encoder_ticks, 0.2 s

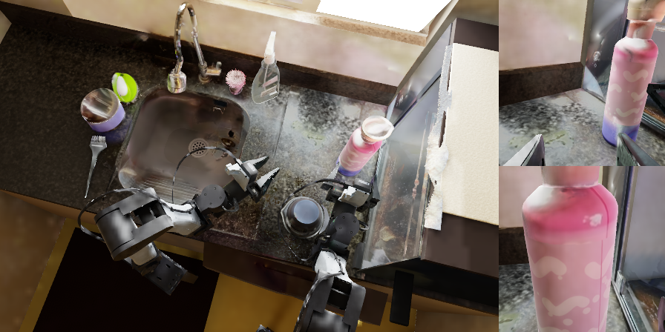R joints 12 111 44 66 -1 0, 496 -117 159, 97 24 -2, 24 -97 0, 98. L joints -24 94 21 76 -6 -8, 380 80 177, 95 -31 5, -31 -94 14, 42. Camera 79 -62 1118, 27 19 -94, 56 -83 0
2189,3313,2552,2800,2035,2045,98,1774,3119,2286,2918,1977,1962,42

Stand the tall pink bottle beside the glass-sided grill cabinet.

2191,3328,2577,2789,2035,2045,98,1774,3122,2286,2917,1976,1962,42
